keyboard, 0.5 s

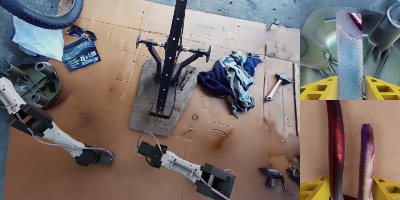R 48 1006 -45, 2 100 -1, 26 0 97, 42. L -741 874 314, -52 84 15, 29 1 96, 28. Camera 1021, 0 97 25, 100 0 0

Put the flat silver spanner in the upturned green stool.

R> f1 x42 L> a16 f58 w14 x28
